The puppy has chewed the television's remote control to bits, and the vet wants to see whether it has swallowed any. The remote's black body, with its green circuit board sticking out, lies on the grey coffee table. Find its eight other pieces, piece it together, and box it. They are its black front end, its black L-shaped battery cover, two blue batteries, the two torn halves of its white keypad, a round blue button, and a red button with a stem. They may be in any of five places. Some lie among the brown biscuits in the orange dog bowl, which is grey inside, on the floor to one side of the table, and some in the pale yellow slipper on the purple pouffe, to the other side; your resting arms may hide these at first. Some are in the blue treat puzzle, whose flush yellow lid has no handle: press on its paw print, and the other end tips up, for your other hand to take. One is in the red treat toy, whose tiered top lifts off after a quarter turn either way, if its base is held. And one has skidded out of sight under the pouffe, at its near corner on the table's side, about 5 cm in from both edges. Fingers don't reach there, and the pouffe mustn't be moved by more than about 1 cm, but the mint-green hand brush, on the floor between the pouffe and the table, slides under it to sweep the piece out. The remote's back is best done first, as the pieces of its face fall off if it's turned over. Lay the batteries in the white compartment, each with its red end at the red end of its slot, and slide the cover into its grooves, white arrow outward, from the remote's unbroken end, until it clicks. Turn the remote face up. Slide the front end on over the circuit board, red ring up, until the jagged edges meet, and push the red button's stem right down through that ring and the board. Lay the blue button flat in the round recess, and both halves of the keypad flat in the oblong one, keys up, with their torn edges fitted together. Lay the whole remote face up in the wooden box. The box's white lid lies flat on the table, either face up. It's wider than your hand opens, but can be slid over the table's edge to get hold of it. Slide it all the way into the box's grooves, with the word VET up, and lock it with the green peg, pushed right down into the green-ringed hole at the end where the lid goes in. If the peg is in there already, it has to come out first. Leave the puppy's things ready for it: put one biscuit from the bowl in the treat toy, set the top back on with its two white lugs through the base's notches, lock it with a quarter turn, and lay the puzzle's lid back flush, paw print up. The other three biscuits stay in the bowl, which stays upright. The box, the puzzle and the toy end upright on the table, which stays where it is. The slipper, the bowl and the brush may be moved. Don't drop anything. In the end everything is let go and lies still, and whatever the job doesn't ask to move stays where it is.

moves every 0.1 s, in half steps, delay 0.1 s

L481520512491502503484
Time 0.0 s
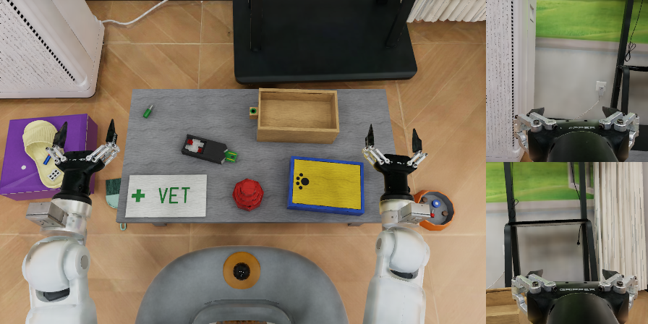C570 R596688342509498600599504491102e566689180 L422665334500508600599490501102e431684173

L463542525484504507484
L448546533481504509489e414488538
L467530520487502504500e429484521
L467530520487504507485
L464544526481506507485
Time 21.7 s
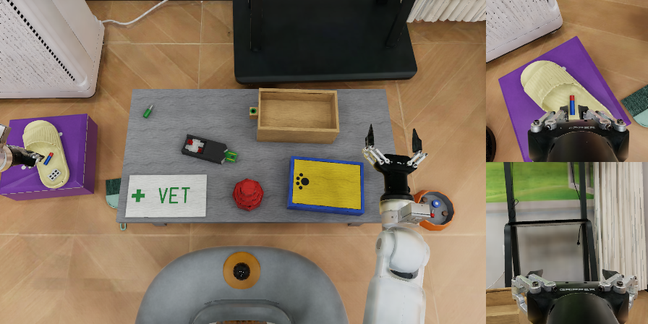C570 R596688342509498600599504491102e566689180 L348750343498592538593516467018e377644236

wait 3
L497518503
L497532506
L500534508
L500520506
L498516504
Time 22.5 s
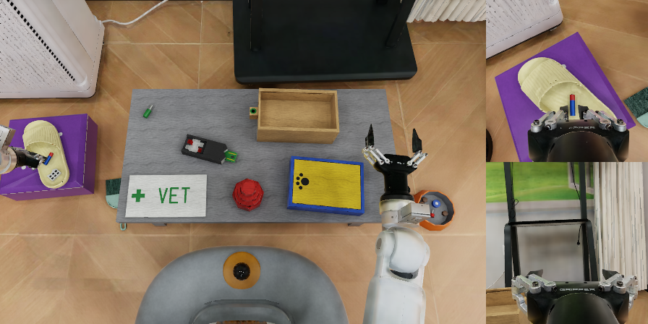C570 R596688342509498600599504491102e566689180 L348755344497592538593516467018e379647239

L500516506
L503518506
L501514504
L501514504
L500514506
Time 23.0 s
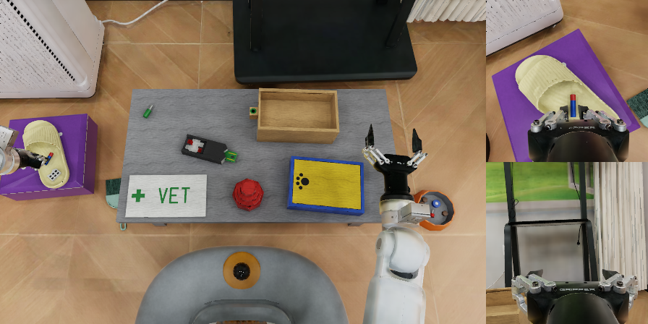C570 R596688342509498600599504491102e566689180 L347759345497592538593516468018e381649241

L503512506
L501506504500500500481
L503502503500502500481
L503500503500502500489
L504500502
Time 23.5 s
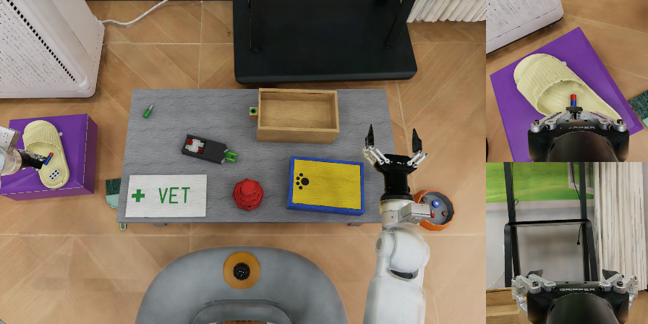C570 R596688342509498600599504491102e566689180 L347761345497592538593516468000e383650243

L504500502
L504500502
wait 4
L501498501500500500518
L501498501500500500518
L500500500500500500514
hold
hold
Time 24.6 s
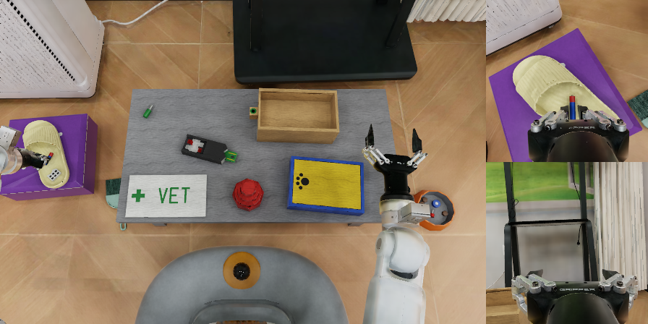C570 R596688342509498600599504491102e566689180 L347760346498592538593516467017e382649243

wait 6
L503456486
L506412475
L502428487
L510476502
L511502500
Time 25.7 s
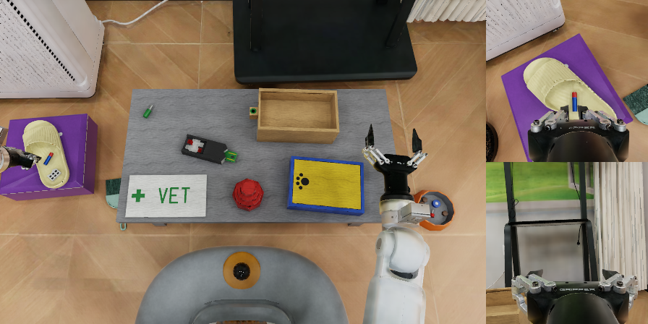C570 R596688342509498600599504491102e566689180 L347749342497592538593517467017e376644235

hold
hold
hold
hold
L497516506
L496530507
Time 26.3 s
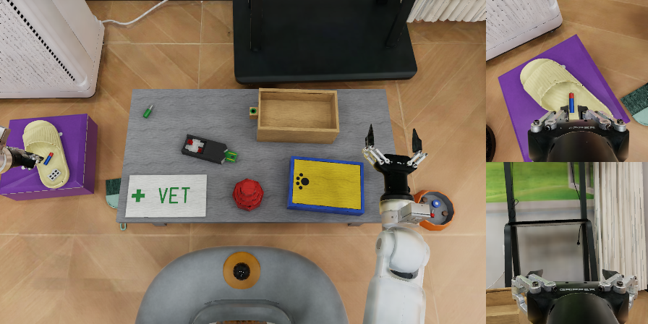C570 R596688342509498600599504491102e566689180 L348750342497592538593516467017e376644235

L500536508499500501500
L498524504
L500516506
L497516506
L500518506
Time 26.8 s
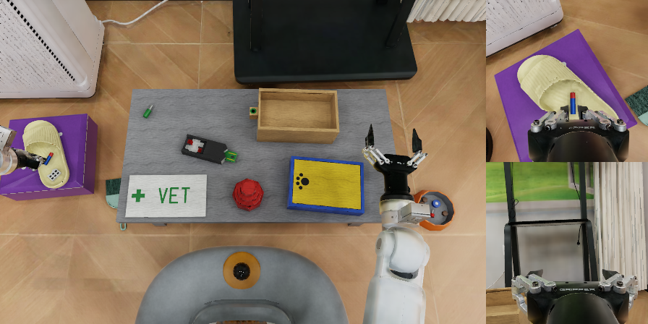C570 R596688342509498600599504491102e566689180 L347756344497592538593517467017e380647239

L500516506
L498514504
L501514504
L501512504
L503506503500500500483
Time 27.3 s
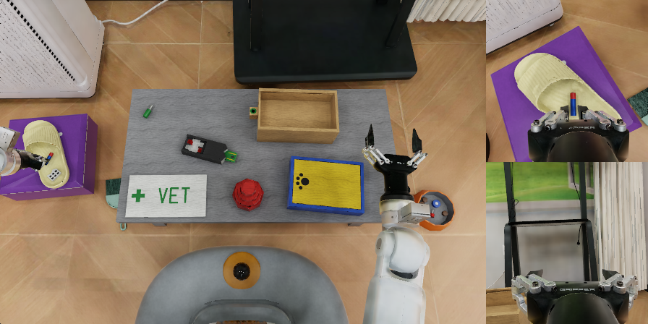C570 R596688342509498600599504491102e566689180 L347760344497593538593517467017e382649242

L501502501500500500483
L501500501500500500491
hold
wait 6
L500500500500500500518
L500500500500500500518
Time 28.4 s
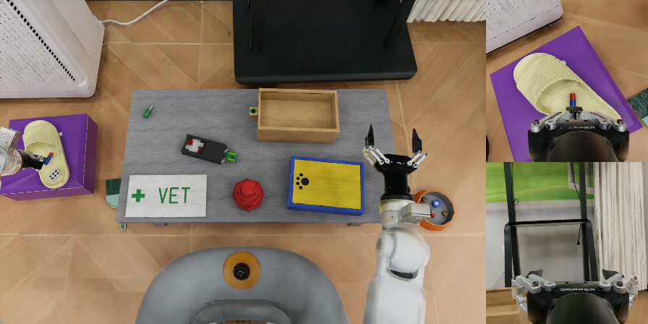C570 R596688342509498600599504491102e566689180 L347760345497593538593517467001e382649242

L500500500500500500514
hold
hold
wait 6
L499506501499500499500
L499512501497500497500
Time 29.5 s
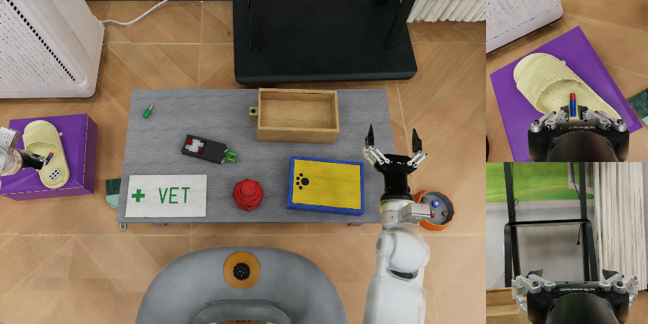C570 R596688342509498600599504491102e566689180 L347761345497593538593517467017e383649243

L497514503494500497500
L496508501496500498483
L497500503500498500483
L497500497500500500490
L499500499500500500490
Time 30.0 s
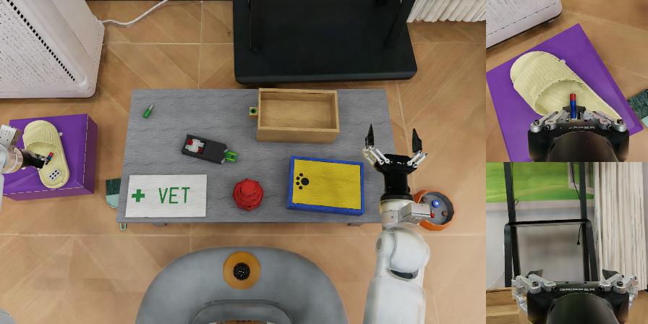C570 R596688342509498600599504491102e566689180 L347763345498594535594514467010e386650248

L496500498500500500490
hold
hold
hold
hold
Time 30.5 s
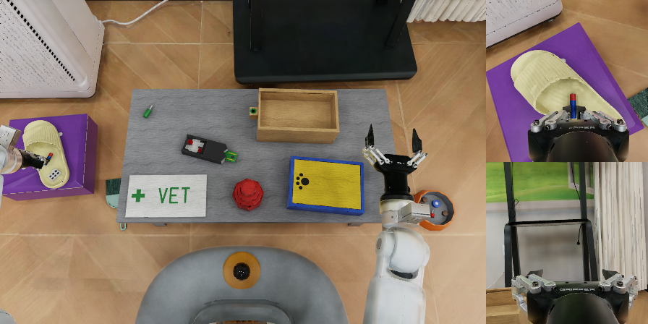C570 R596688342509498600599504491102e566689180 L346763345498594535594514468010e385649247

L511468500500504500490
L521438499499508499490
L554432501497520497490
L585442499496530496490
L591456497496530496490
L574462493496526496490
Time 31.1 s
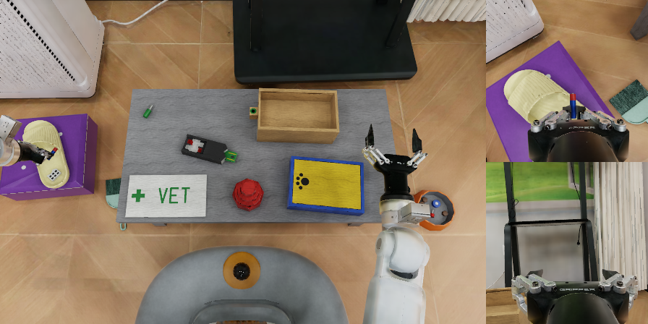C570 R596688342509498600599504491102e566689180 L358749345505594533588511454010e378643241

L562468493494522497490
L571458496496524498490
L585450496496530496490
L593446497494534494490
L592446498496534496490
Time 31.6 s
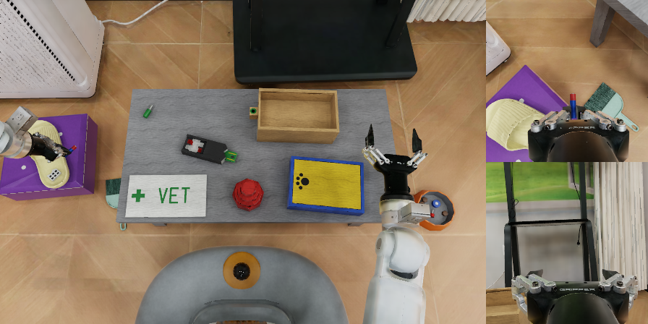C570 R596688342509498600599504491102e566689180 L377739343516595526575505434010e375638239

L581452501496528496490
L569458497496524496490
L559464499497522497490
L565466499497522497490
L568464499497522497490
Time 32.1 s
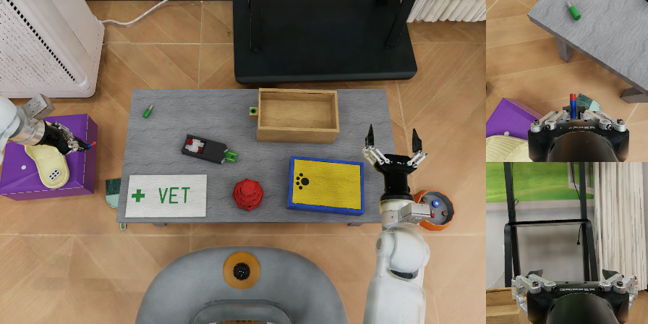C570 R596688342509498600599504491102e566689180 L395728342524595517558500419010e375634242

L571462499496524496490
L544476500497516497490
L544478500499514499490
L555476494497520497490
L574468499496524496490
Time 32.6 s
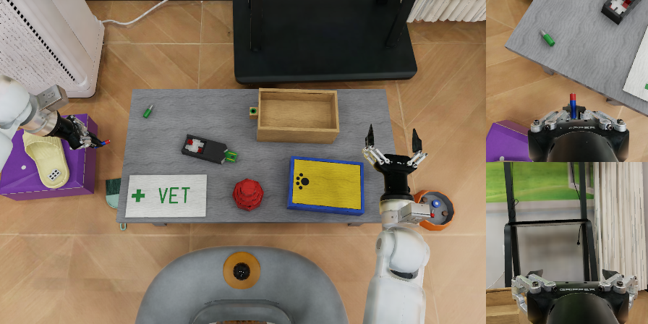C570 R596688342509498600599504491102e566689180 L409721341529595510544496410010e376633246

L548480501499516499490
L550482500499516499490
L560482493496520498490e511482529
L567480497496520496490e512480533
L562486496497520497490
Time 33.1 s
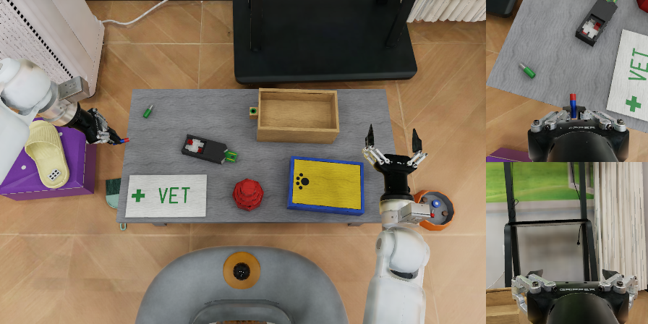C570 R596688342509498600599504491102e566689180 L424715340533595502528492404010e379631252

L567492495497520497490
L552496497497516497490
L554498498497516497490
L561500497496518498490e522484537
L572500495496520498490e526480542
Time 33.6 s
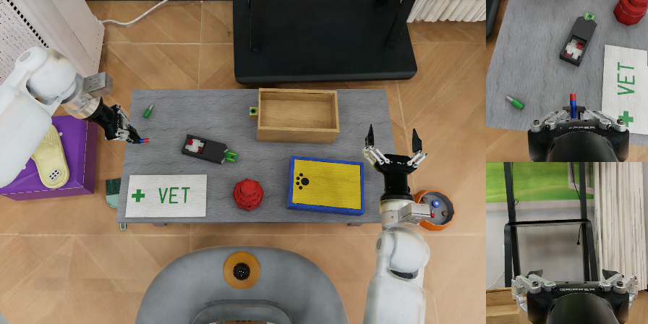C570 R596688342509498600599504491102e566689180 L439713339535593494512489401010e384631260

L564502497497520500490
L568502496497520497490
L568502496496520496490
L568504496496520496490e537484542
L561506497496518498490e536478540
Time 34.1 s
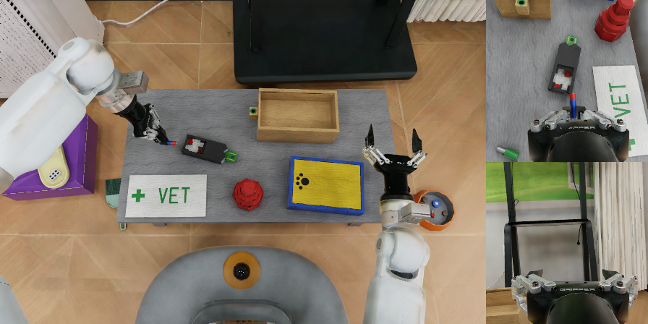C570 R596688342509498600599504491102e566689180 L457713338536592485494486401010e392629269

L548506498497516500490
L541504497497512500490
L531504498497510500490
L521510499499510499490e519482520
L510518499499508499490e515480516
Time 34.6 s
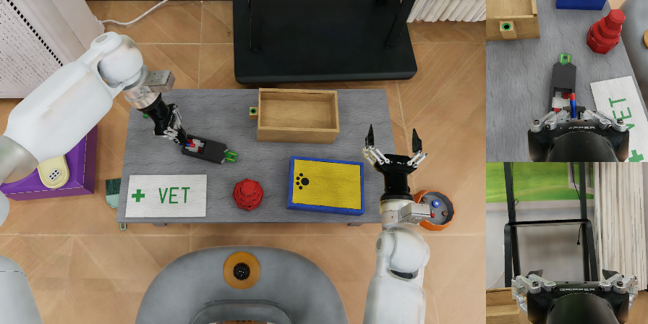C570 R596688342509498600599504491102e566689180 L468714337535591478481484403010e400627277

L500520500
L506516500499504501490
L508514500499506499490
L506516497499506499490e515488513
L504518496497506500490e515484513
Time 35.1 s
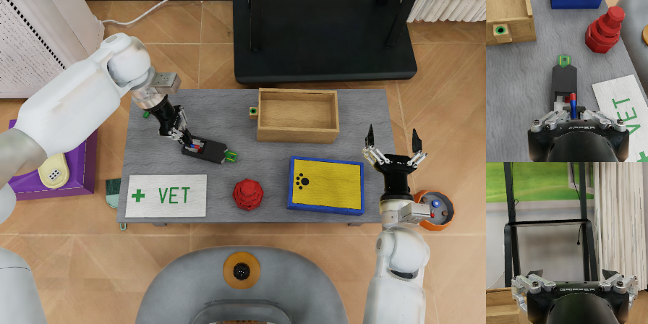C570 R596688342509498600599504491102e566689180 L470718337535591475476483404010e403625280

L500512500
L501506501
hold
hold
hold
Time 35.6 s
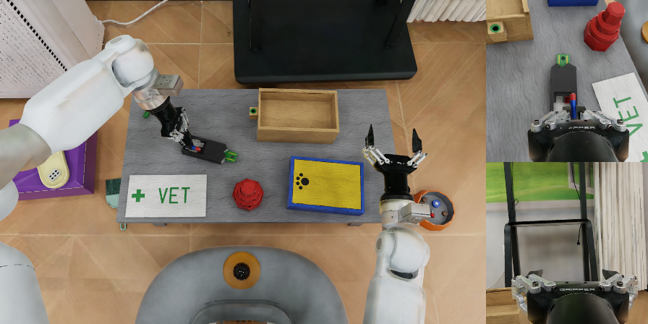C570 R596688342509498600599504491102e566689180 L471720337534591474474482405010e405623281

hold
L499506501501500504490
L497512506504498510490
L497510506504498510490
L500508503501500510490
L497512506503498511490e517474515
L497510506503498511490e517472515
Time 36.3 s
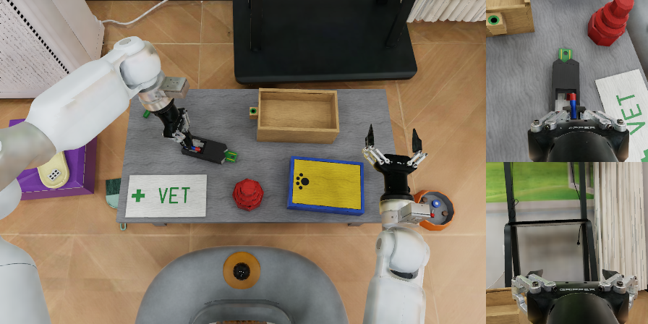C570 R596688342509498600599504491102e566689180 L470722338527593476476482404010e407622283

L490506504503500509490
hold
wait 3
L499504501
L499510501
L501508499
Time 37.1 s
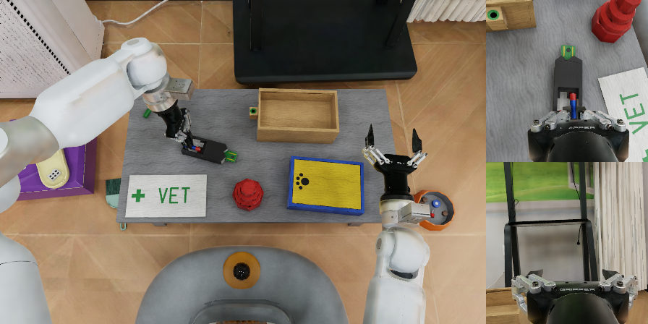C570 R596688342509498600599504491102e566689180 L470724339524595478477483404010e409619284

L509506495
L507508496497500494490e506494503
L506512497496500487490e501500501
L493514501495500486490
L493516501496500484490
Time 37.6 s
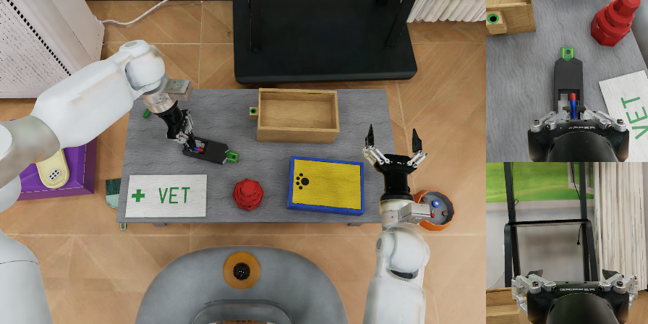C570 R596688342509498600599504491102e566689180 L472725339529592476475483405010e409619285

L492514500497498491514
L493512498
L496508498
L497504500500500500494
L497502500500500500491
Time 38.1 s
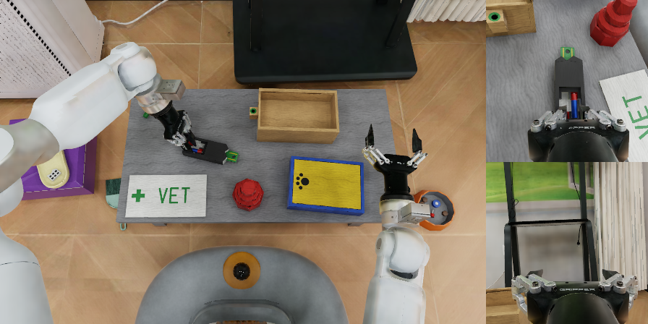C570 R596688342509498600599504491102e566689180 L471726339534590475475483405022e409622284

L499502499500500500493
hold
hold
hold
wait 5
L484472498499496501500
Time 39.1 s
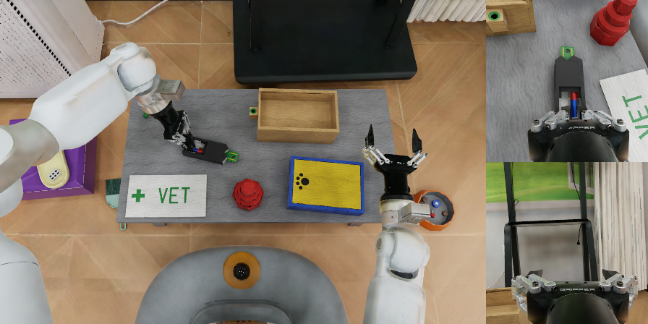C570 R596688342509498600599504491102e566689180 L471726339534590475475483405014e408621283

L470442498496492501500
L455450490496484501505
L448478478496476501505
L443496466493476501500
L444496465493476501506
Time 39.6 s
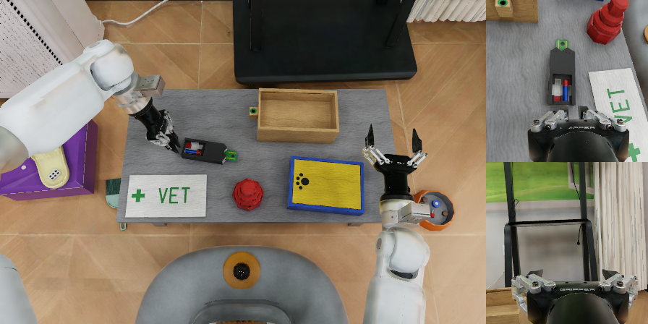C570 R596688342509498600599504491102e566689180 L460720335536590475488478403018e399617278

L444498465493476504505e451480461
L441498465493476504500e454478461
L441496467493476504505
L440496466493476501505
L444496468493476501500
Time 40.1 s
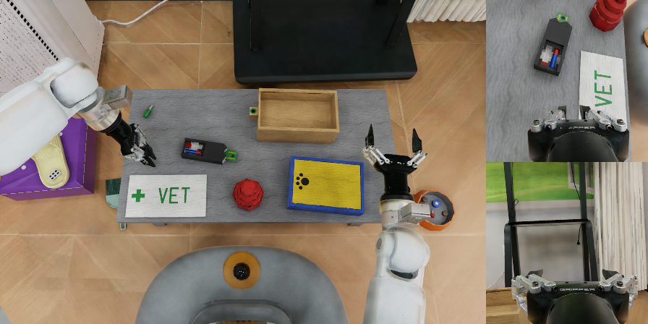C570 R596688342509498600599504491102e566689180 L444720326538590478511471405025e386614267

L441500467493474504505
L443502466493474504500
L450502470494476503500
L450508473496474504505
L446516469494472506505
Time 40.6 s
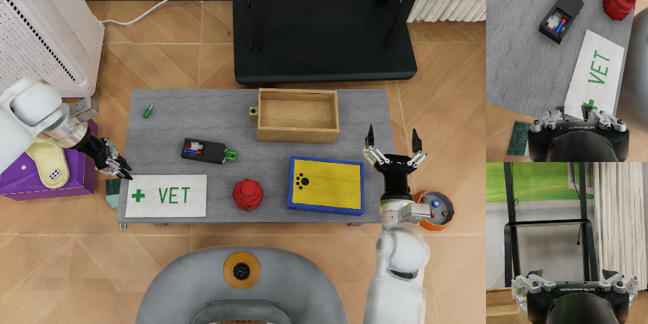C570 R596688342509498600599504491102e566689180 L429721318540590481533467412031e377613255

L454516472494478503500
L458522474496476504500
L454528475496470507500
L461524476497476506500
L466528482498478504500
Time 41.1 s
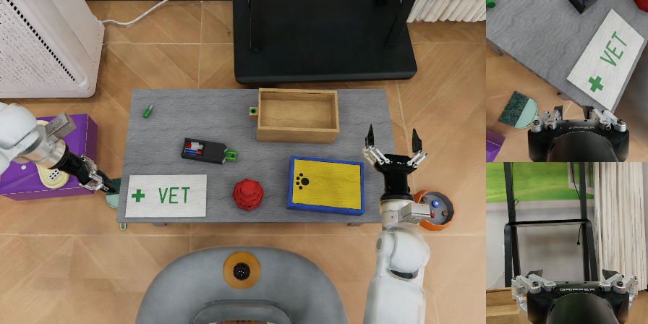C570 R596688342509498600599504491102e566689180 L416727311539591487555466424035e372614245

L464538482498472507500e491496479
L466534482497476506500e493492484
L468536481497478508500
L465546486500472511500
L479536484498480507500
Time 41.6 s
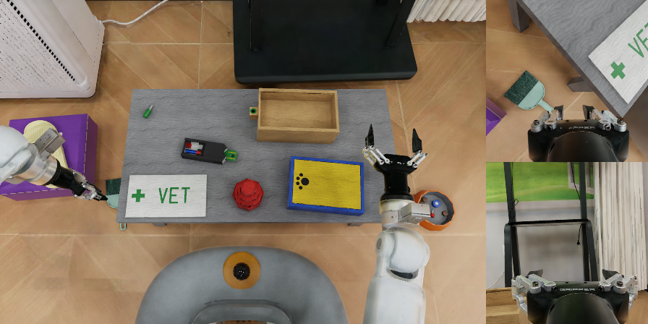C570 R596688342509498600599504491102e566689180 L407737307534594495573470439035e369614239

L485538487500478506500
L482550492503470509500
L485540484500480506500
L492542488501480504500
L490554498505470509500e501506504
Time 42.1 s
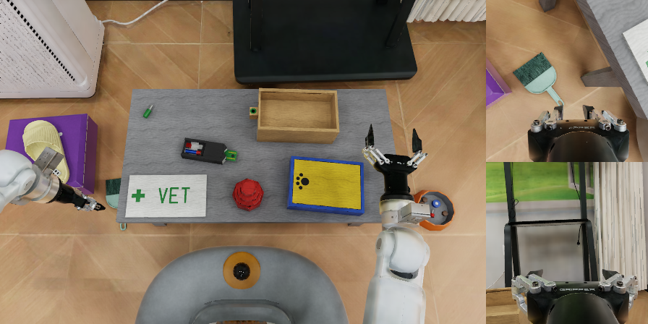C570 R596688342509498600599504491102e566689180 L401748304528596502586476455035e368617235

L493544487501480507500e503500509
L499546487501482507500
L503556503508470509500
L507548490503480506500
L512548492503480506500
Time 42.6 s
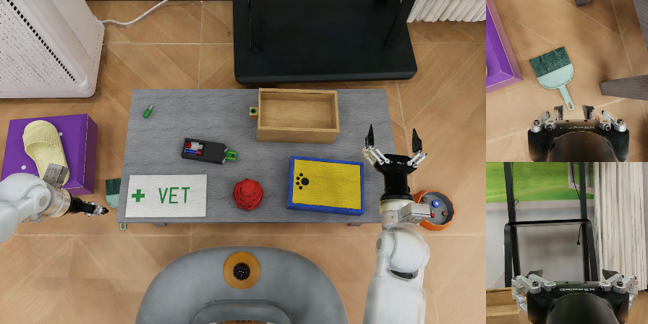C570 R596688342509498600599504491102e566689180 L398762302519598511596484476035e369620236

L511558506508472509500
L514552495506480506500
L517548495506482506500
L510548504507476507500
L516550496504480507500
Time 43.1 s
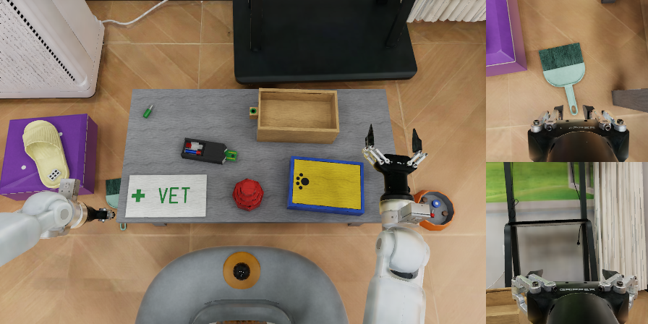C570 R596688342509498600599504491102e566689180 L399774302508598520600492496035e371626238

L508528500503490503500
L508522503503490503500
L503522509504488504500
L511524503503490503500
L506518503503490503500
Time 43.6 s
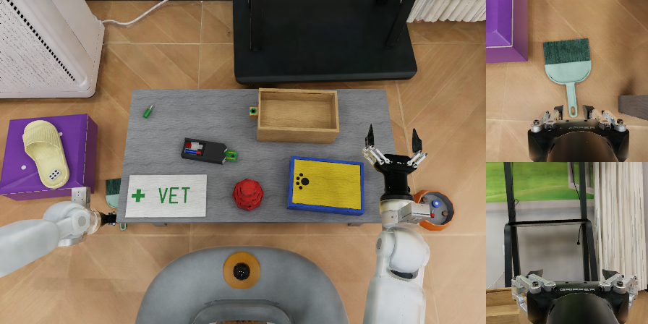C570 R596688342509498600599504491102e566689180 L400782301501597523600497508035e374632241

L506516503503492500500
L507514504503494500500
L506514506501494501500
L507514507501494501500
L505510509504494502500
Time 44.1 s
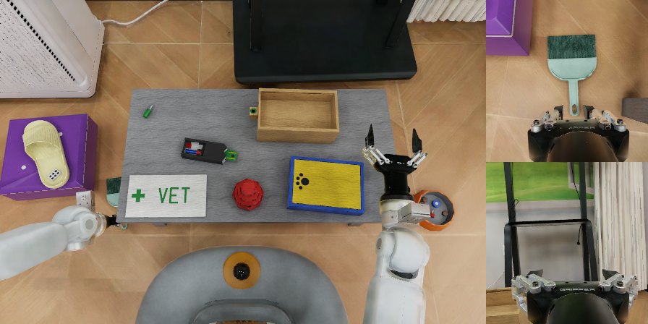C570 R596688342509498600599504491102e566689180 L401786301498597525599499514035e375635242

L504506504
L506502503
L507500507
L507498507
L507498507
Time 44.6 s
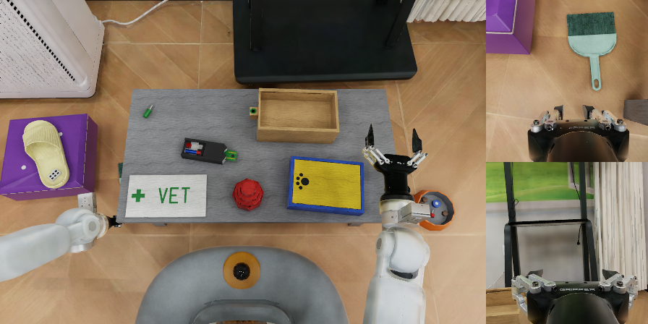C570 R596688342509498600599504491102e566689180 L401788301497597526599499516035e376637242

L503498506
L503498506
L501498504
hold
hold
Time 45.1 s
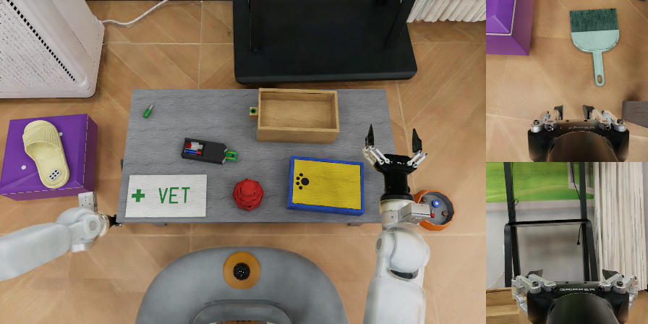C570 R596688342509498600599504491102e566689180 L401787301497597526599499516035e376637242

hold
L505500520503512500540
L510500540507526499540
L509502544507528499538
L502504537506524500519
L506508538508526500508
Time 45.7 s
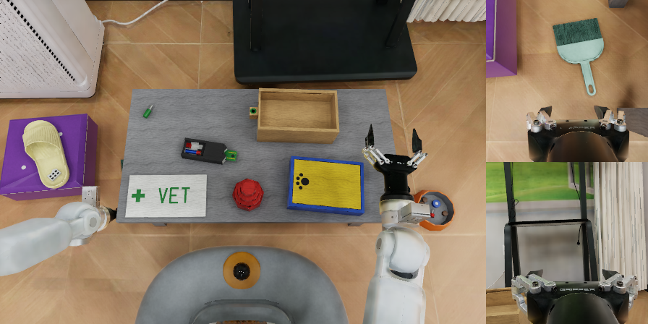C570 R596688342509498600599504491102e566689180 L404787309503595531600497500079e378638245

L507512543508530500500
L505516540508528500500
L499512537507524502500
L497512525504520502500
L497508520504512502500e507514502
